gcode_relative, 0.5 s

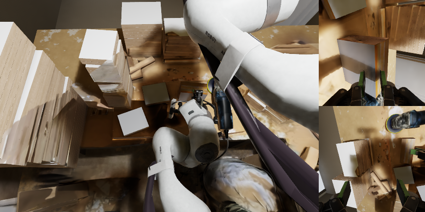R 661 -224 393, 34 -13 -93, -93 10 -36, 88. L 560 -220 103, 82 -11 -56, 56 -7 83, 31. Camera 217 -28 822, 38 -4 -92, -5 -100 2

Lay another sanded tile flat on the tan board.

T2 G91 G1 X4.3 Y-0.4 Z-14.8 A0.0 B0.0 C0.0 S30.3
